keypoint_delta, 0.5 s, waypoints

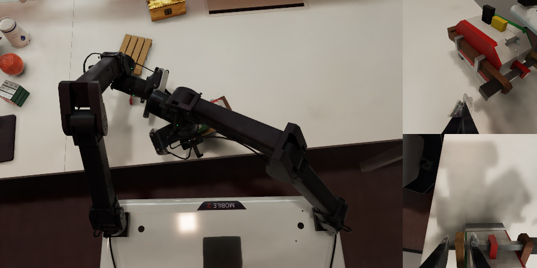R -43 827 276, 1 100 2, -41 -1 91, 20. L -90 841 406, 89 42 -15, -17 0 -99, 1. Camera 902, 0 95 33, 100 1 0

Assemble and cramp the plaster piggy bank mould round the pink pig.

R499473498503499497499499505 L500500500
